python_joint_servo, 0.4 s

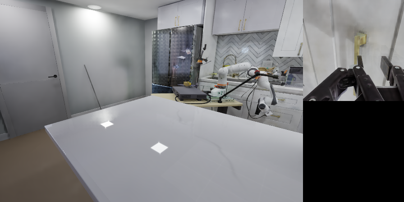R joints -46 71 4 -94 100 124 -80, 559 -274 -343, 80 40 -45, 36 29 89, 34. Camera -1255 -1826 404, 13 94 -31, 99 -14 0
arm.servo_j([-0.809, 1.237, 0.075, -1.636, 1.752, 2.156, -1.398])
arm.gripper.move(0.034)

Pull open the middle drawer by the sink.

arm.servo_j([-0.784, 1.330, 0.076, -1.519, 1.753, 2.172, -1.368])
